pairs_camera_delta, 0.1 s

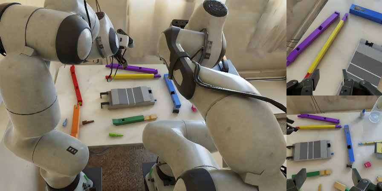R 133 -140 867, -15 26 96, 99 -1 15, 88. L -117 -173 1126, 21 42 89, 60 66 -45, 49. Camera 922, 7 -67 -74

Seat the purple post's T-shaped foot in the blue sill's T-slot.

L: position x=+24 y=-11 z=+40 rotation rx=+0.5 ry=+6.2 rz=+5.2 grip=+1
